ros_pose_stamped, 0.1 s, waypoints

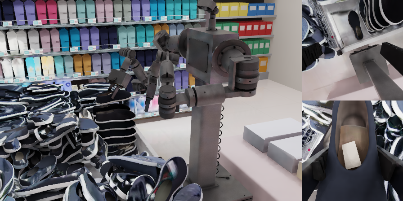R 552 -142 431, 55 20 -81, 34 -94 0, 53. L 402 125 435, 21 -8 -98, -35 -94 0, 96. Camera 943 1675 1068, -32 -88 -34, -94 34 0
right_pose: {position: {x: 0.5515, y: -0.1423, z: 0.4307}, orientation: {x: -0.937, y: -0.165, z: -0.303, w: 0.054}}
right_gripper: {position: 0.0534}
left_pose: {position: {x: 0.4018, y: 0.1249, z: 0.4354}, orientation: {x: 0.978, y: -0.177, z: 0.110, w: 0.020}}
left_gripper: {position: 0.0959}

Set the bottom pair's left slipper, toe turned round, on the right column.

right_pose: {position: {x: 0.5548, y: -0.1461, z: 0.4341}, orientation: {x: -0.943, y: -0.132, z: -0.303, w: 0.044}}
right_gripper: {position: 0.0141}
left_pose: {position: {x: 0.3978, y: 0.1282, z: 0.4380}, orientation: {x: 0.983, y: -0.143, z: 0.112, w: 0.015}}
left_gripper: {position: 0.0960}
